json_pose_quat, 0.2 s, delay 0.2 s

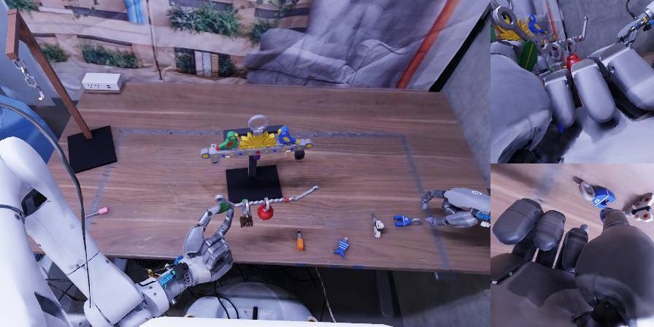R 459 -473 79, 1 40 -92, -100 1 0, 26, tips -49 -147 239, -46 -182 239, -19 -135 143, 4 -133 146, 21 -137 140. L 364 81 222, 58 -46 67, 15 -75 -65, 22, tips -78 151 215, -80 184 217, -35 141 113, -14 141 110, 7 145 107. Camera 30 10 881, 58 4 -81, 6 -100 0
{"right": {"position": [0.459, -0.473, 0.079], "rotation": [0.145, -0.688, 0.696, 0.141], "gripper": 0.026, "thumb": [-0.049, -0.147, 0.239], "index": [-0.046, -0.182, 0.239], "middle": [-0.019, -0.135, 0.143], "ring": [0.004, -0.133, 0.146], "little": [0.021, -0.137, 0.140]}, "left": {"position": [0.364, 0.081, 0.222], "rotation": [0.172, -0.265, 0.309, -0.897], "gripper": 0.022, "thumb": [-0.078, 0.151, 0.215], "index": [-0.080, 0.184, 0.217], "middle": [-0.035, 0.141, 0.113], "ring": [-0.014, 0.141, 0.110], "little": [0.007, 0.145, 0.107]}}

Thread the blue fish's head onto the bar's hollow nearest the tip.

{"right": {"position": [0.463, -0.483, 0.067], "rotation": [0.135, -0.688, 0.701, 0.129]}, "left": {"rotation": [0.173, -0.265, 0.309, -0.897], "gripper": 0.000, "thumb": [-0.079, 0.150, 0.215], "index": [-0.080, 0.185, 0.217], "ring": [-0.014, 0.141, 0.109]}}
